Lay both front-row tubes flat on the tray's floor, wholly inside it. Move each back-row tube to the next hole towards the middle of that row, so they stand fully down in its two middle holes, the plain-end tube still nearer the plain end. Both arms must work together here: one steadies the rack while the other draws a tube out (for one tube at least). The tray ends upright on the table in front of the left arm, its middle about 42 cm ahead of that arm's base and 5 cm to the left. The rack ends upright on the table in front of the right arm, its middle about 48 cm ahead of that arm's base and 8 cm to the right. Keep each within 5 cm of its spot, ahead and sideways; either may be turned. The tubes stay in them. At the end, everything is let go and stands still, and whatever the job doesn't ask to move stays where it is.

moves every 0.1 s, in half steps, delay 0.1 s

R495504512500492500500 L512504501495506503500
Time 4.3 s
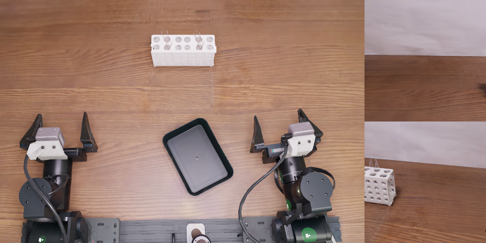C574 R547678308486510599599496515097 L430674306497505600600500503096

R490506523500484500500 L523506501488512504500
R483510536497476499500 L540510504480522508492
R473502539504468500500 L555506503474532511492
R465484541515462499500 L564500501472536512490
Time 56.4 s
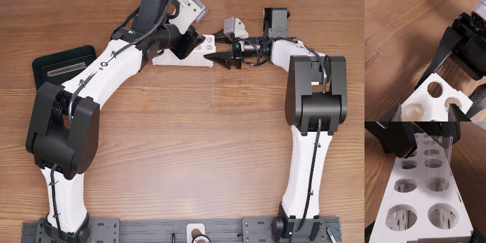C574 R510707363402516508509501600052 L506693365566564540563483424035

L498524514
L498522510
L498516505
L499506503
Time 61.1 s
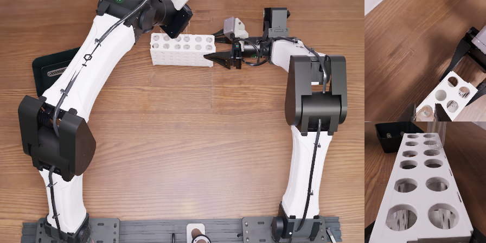C574 R510707363402516508508501600052 L498673368551574544565500424015

L500510496
L498510496
L499510498
L499508498
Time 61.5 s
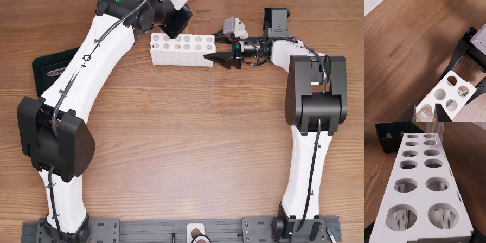C574 R510707363402516508508501600052 L498673367551574544565500424015

L500506500
L500506500
L501504502
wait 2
L502506504
L504510503
L504516503
L504522503
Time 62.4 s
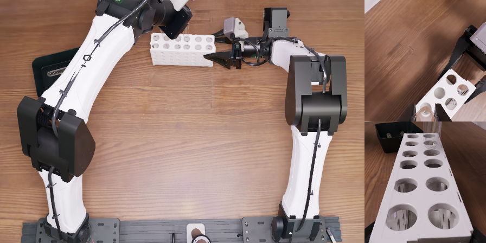C574 R510707363402516508508501600052 L498674367550575543565500424015

L505524504
L504520507
L505516509
L505520509
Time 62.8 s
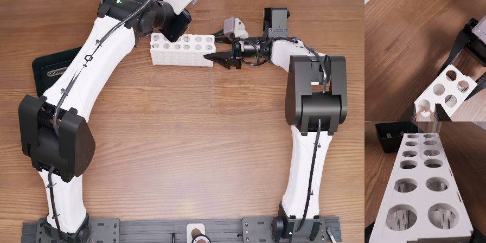C574 R510707363402516508508501600052 L498677367550575542565499424015

L504526507
L503532505
L500546504497500499490
L499556503495500498490
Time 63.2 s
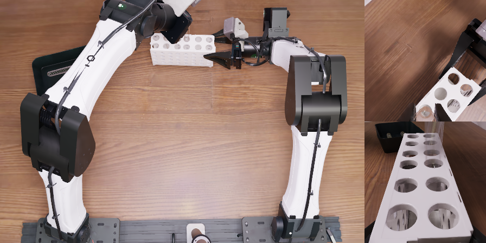C574 R510707363402516508508501600052 L499680367551574543565499424015

L500564504495498498490
L500568504494498497490
L500560504495498498490
L500558504495498498490
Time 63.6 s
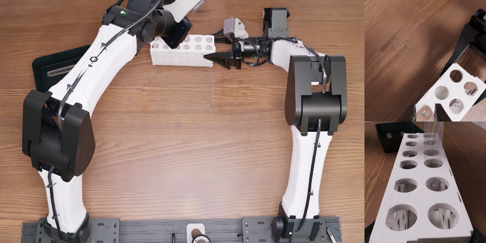C574 R510707363402516508508501600052 L498686367552574543565498424015

L500552504495498498490
L500550504
L500548504
L500542504
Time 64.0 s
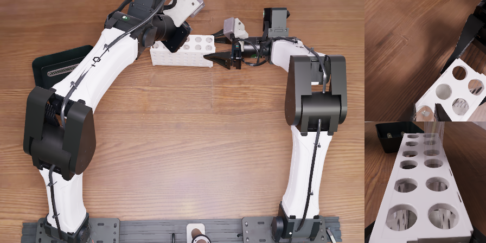C574 R510707363402516508508502600052 L498690367553574542564498424015

L500540504
L500542504
L500544504
L500542504
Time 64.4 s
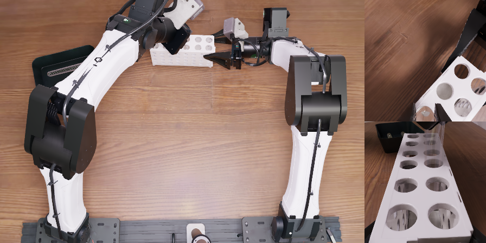C574 R510707363402516508508502600052 L498692367553574542564498424015

L500536504
L500530504
L499526503
L499526503
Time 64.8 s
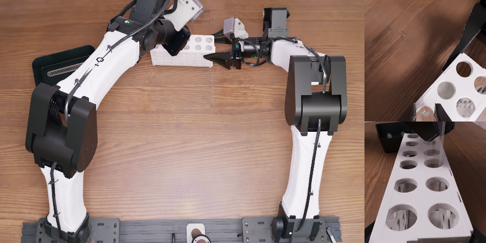C574 R510707363402516508508502600052 L499694367553574542565497424015

L499522503
L499514503
L500508500
L500508500
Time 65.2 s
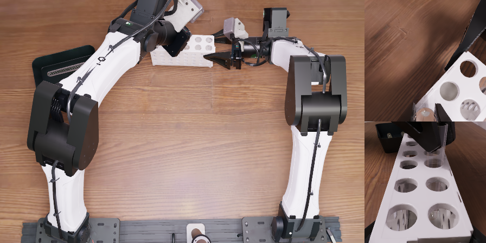C574 R510707363402516508508502600052 L499696367553574542565496424015

L499506498
L499506498
L499506498
L499506498
L499506498
L499506498
L499506498
L499506498
L499506498498500501520
L499506498498500501520
L499506498498500501517
L500488500
